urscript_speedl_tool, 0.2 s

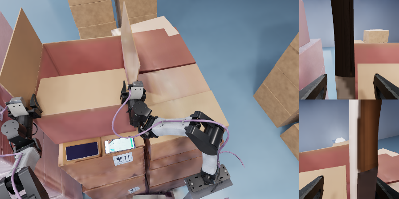R -84 690 573, -17 -15 97, 96 19 19, 55. L -523 685 490, -20 -15 97, 98 2 20, 54. Camera 1024, 0 82 57, 100 0 0

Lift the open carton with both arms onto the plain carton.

speedl(in_tool([0.009, -0.002, -0.008, -0.05, 0.00, -0.04]), a=5) # right
rq_move(101) # right
speedl(in_tool([0.003, 0.001, -0.001, 0.00, 0.00, 0.00]), a=5) # left
rq_move(103) # left
